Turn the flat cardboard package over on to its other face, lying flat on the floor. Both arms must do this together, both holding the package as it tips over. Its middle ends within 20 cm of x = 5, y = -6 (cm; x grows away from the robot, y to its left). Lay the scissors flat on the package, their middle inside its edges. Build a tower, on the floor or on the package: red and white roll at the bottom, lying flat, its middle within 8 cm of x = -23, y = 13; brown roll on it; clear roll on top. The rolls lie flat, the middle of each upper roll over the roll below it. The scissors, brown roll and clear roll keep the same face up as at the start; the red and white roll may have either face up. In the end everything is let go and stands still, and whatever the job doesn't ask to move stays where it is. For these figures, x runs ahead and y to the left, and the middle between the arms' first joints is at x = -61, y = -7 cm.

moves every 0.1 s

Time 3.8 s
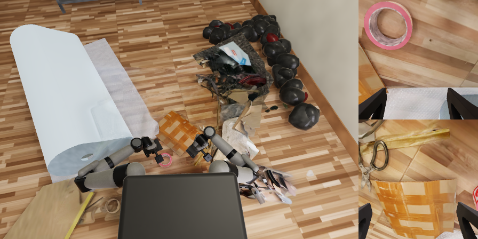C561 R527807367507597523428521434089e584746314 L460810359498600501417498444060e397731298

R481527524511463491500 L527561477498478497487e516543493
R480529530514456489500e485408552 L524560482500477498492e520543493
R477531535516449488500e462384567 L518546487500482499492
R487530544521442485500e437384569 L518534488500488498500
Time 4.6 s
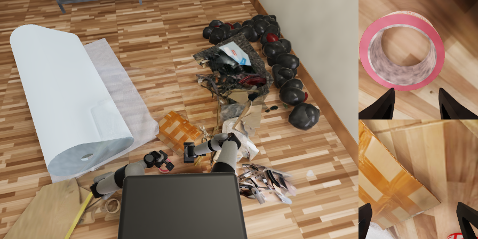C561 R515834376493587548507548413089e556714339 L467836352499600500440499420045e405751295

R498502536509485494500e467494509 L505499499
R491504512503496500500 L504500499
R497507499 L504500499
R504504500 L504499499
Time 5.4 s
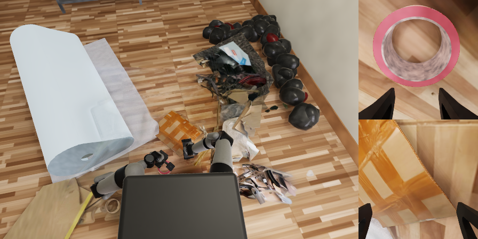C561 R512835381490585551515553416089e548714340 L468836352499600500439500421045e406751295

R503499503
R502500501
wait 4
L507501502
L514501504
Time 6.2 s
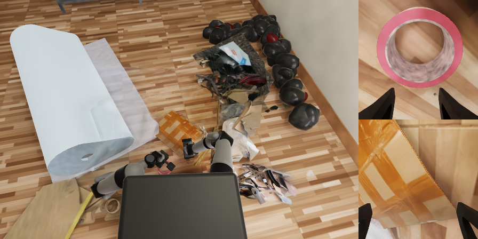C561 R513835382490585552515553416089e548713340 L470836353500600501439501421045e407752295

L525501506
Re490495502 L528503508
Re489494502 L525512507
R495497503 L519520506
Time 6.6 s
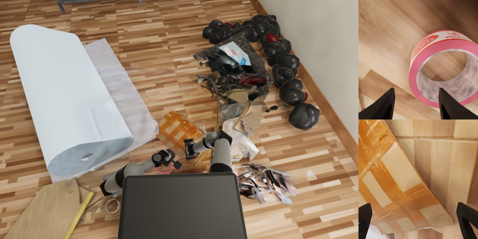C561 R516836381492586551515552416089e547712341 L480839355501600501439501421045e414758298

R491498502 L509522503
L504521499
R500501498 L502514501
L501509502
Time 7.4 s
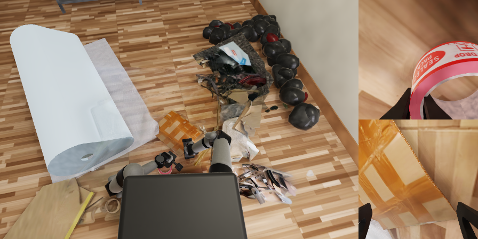C561 R513835382490585552515553416089e545713341 L482848355500600500439500421012e419762299

R502510505 L499500502500500500490
R503520509 L500500502500500500490
R500526503 L499486502
R495527494 L499471502
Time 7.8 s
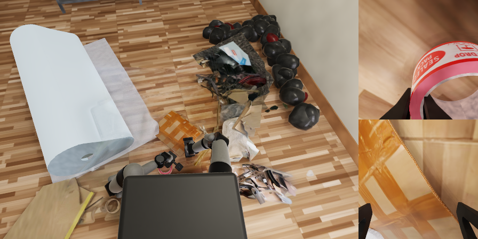C561 R515841386491584554514555417089e544718341 L482846355500600500439500421012e417761299

R491520496 L483462511500502500490
R491513500 L467462522500504500490
R481507505 L448480530500505502490
R471503507500499500500 L442494535501505502490
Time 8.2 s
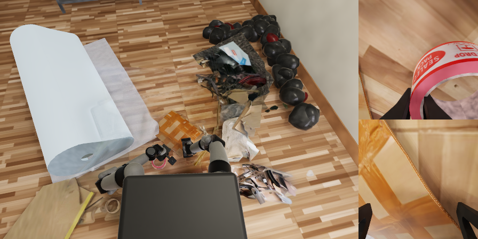C561 R512845388491584553514554417089e541724340 L472834362501600500434501425012e410753301

R461501505501499501500 L443505534500505501490
R458501504502499501500 L443507532500505502490
R460501506504499500500e472509498 L459509526501503501490
R461500508505499501500e471510497 L473510521501502500490
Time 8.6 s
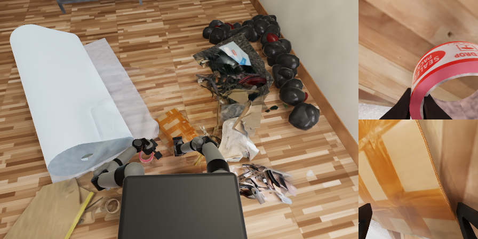C561 R494845391489581557515558420089e531728339 L448839374499600500429499429012e407748304

R460499511506499501500 L490514509
R462499513507500501500 L501516504
R470500509506500501500 L503513503
R477500506504500501500 L503509502
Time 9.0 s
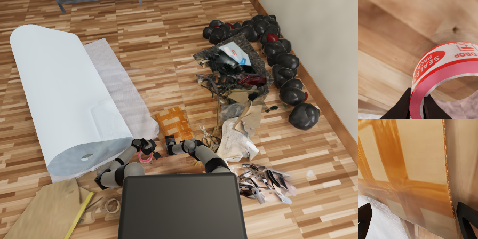C561 R481845396488576564513565425089e523732337 L447845375500600499429499430012e409750305

R498487499509498501500 L500504503
R512474493515497501500 L500500503
R546476495522496501500 L500498503
R571481503528495501500 L500497504
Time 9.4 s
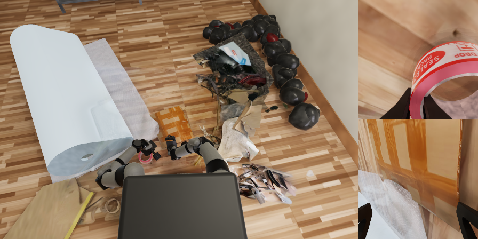C561 R482836394480559578513581442089e528727339 L447846374500600499429499430012e410751305

R568500503523497500500 L499498503
R545513500516498501500 L499498503
R511517494507498503500 L500498502
R502516493 L500499502
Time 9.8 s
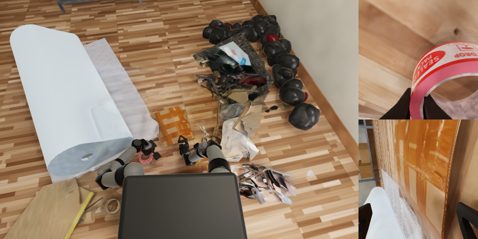C561 R503839396477537590513593465089e539733337 L447846375500600499429499430012e410751305

R500508497
R499502500
R498501499
R498501499
R498501498
R499501499
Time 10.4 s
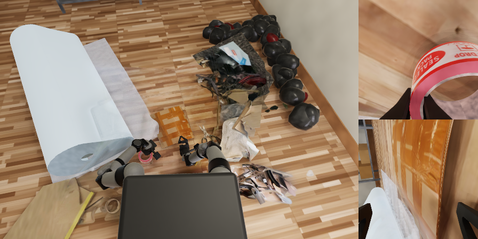C561 R504840396477537590513593465089e539735337 L447846375500600500429500430012e410751306

hold
hold
hold
R498505500 L500503499
R496508501 L500506499
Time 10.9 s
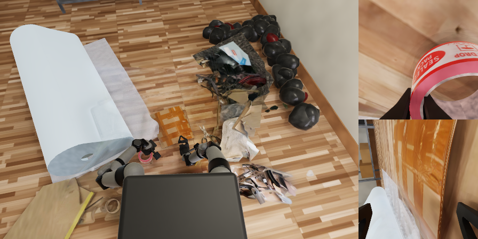C561 R504840397477536591513593466089e538736337 L447846375499600500429500430012e410751306

R495509500 L500507499
R494507500 L501506499
R496503503 L501504499500500500526
R497501505 L501502498500500499526
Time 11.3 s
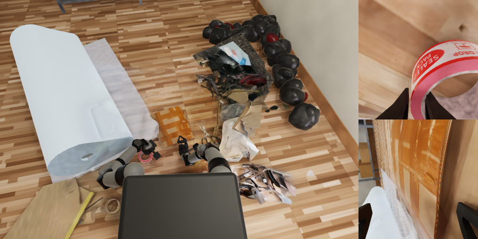C561 R502842398477536590513593466089e537738336 L447848376499600500428500430016e411752306

R496501508 L501502498499500499520
R495502510 L500502497
R493501514 L500498497
R491501517 L500492498
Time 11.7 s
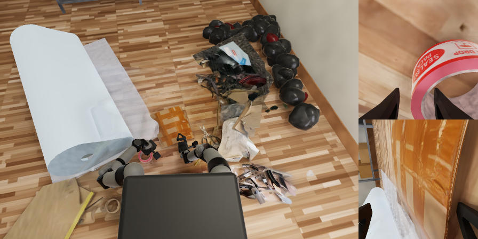C561 R501842402477536590513593466089e535739335 L447848376500600500428500430035e411752306

R492501515 L500485498
R493501511 L499481497
R496501504500499500483 L499479501506498494500
R498499500501500500483 L501480502511497486500
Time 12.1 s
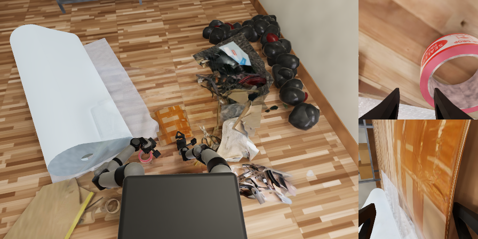C561 R499842407477536590513593466076e532741334 L449838378507599507429510430035e406747303

R499495498503500501473 L501484499514496481500
R499492499505500501483 L500485499515495480500
R501488500505500502474 L504485499516495479510
R503484502505500501483 L507485502516495478510
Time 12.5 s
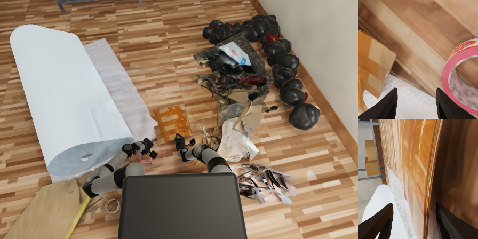C561 R496839406474531591510595471040e532740335 L451831380534588533442547434042e399744294

R505482505505501500460 L508486503516495478512
R505481506504501500465 L508486503516495478507
R503480507502501500480 L512486503516496477510
R503477509501501500490 L512487504516496477508
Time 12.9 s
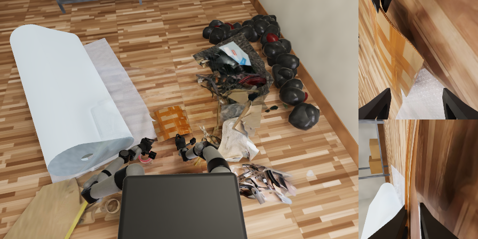C561 R496834406473530592510595472011e534734337 L455822384555561557466579448055e399747289

R504469501501510503490 L510488506516495477509
R506464491500518505490 L512487506517495477506
R504469489500515505490 L511490504513496482500
R504474494501511503490 L509493503509498487500
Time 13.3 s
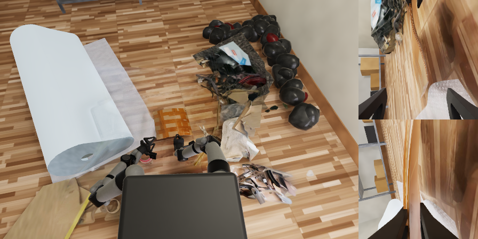C561 R496824400489533594498594467011e536725340 L458817387564530571493594467062e404756286

R506483501502507501490 L504496502505499493500e513519491
R507490506503503499490 Le508513491
R505494505 L503504496
R502495505 L506504495
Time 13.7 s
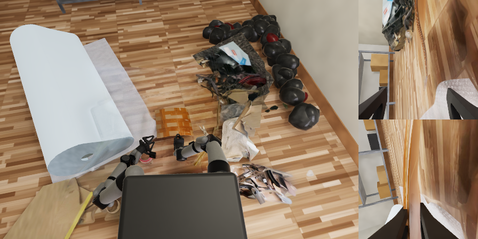C561 R497822400492533594496594467011e537724341 L457816388563524574497596471062e407760285

R502495505 L505503496
R503495505
R502496504
R501496503
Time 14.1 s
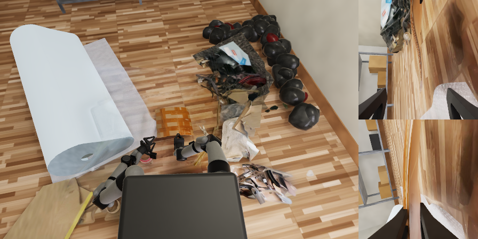C561 R497822401493531595496595468011e537724341 L458816388564525573497595470062e407760284

R501497503
R500498502
hold
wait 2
L506502507
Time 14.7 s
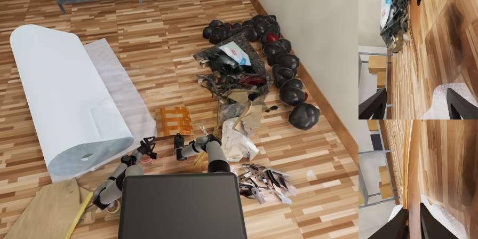C561 R497821401493531595496595469011e537723341 L459817388564525573497595470062e408761285

L512504514500501500500
L519506525500502499488
L524507530500502499488e533521522
L524503527501501499479e532520516
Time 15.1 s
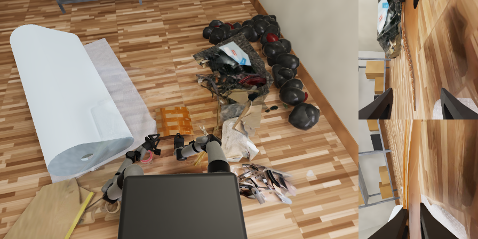C561 R497821401493531595496595469011e537723341 L467819396567525570496595470045e416766292

Re506502499 L518501521501499499486
Re506502499 L506504510499500500460
R501503496 L498502505500499500467
R500504496 L497500502500499501482
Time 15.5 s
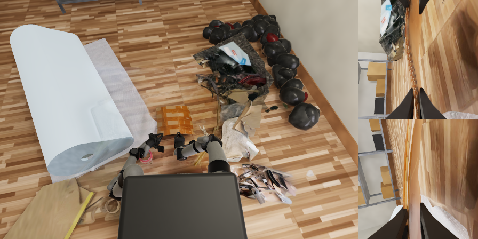C561 R498820402493529595497595470011e538724341 L471819400568523570497595470006e421769295

R499502498 L496502501
R499501498 L496503501
L495503501
L496502502
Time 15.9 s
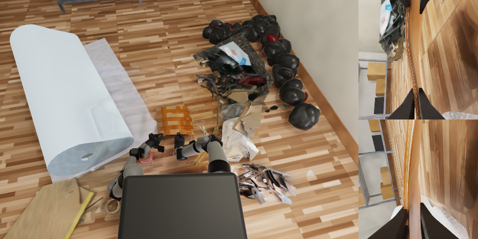C561 R498820402494530595496595470012e539724341 L471819400567524570498595470004e420768295

R499494499499502507490 L497488504499502507497
R499487499498505513490 L497475507498505513497
R499476503498509521490 L497458512498509522497
R500468505498512525490 L498445517498511526497
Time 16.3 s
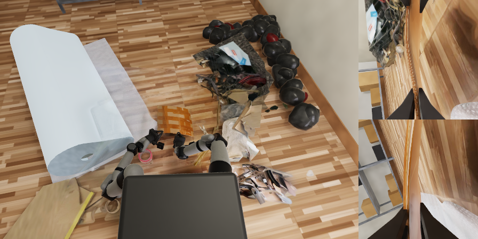C561 R498815401496534594473590466011e544720341 L472809402567542562474591466004e413762296

R500466507499512527490 L502441519499512528497e477465523
R502469508500512527490 L505443520501512528497e487465529
R502473509500512527490 L511448519501512528497
R501475512501512527490 L512447522503511528497
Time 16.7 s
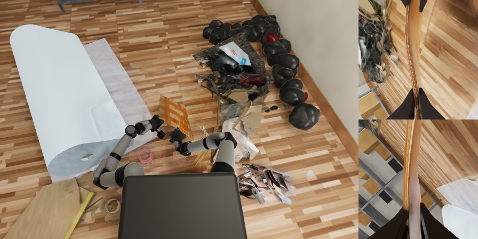C561 R496803404497535594435571472012e553716340 L475787410554568550436572472004e408748308

R501478517503511527490 L515450525504510529497
R502482520503510528490 L518455526505510528497
R502487521503509528490 L520462526506510529497
R500488523504509528490 L522463526507509528498
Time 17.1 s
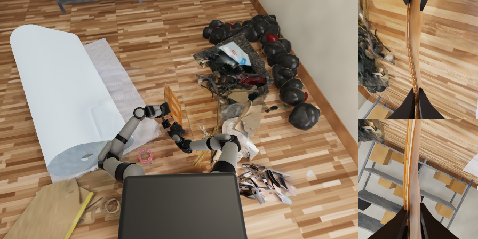C561 R493794412497531595409539484011e558720338 L481772420529583548410541484004e416734324

R498491523505508527490 L523469524507509529498
R498494523505507527490 L524474522507509529498
R496499519504507528490 L524482517506508529498
R493501516504507528490 L522487514505508529498
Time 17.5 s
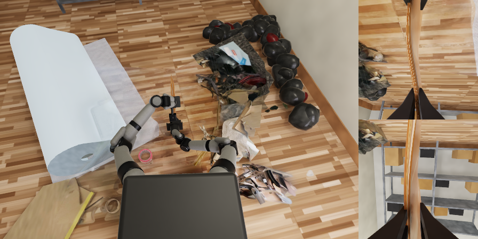C561 R490790421496523597400500496011e557731337 L489764428499586551400502495004e432723337

R491505512503507528490 L522494509504509529498
R490507509502507529490 L521499506503509529498
R487510504501507529490 L519507501502509530498
R487513501500508529490 L519512497502509530498
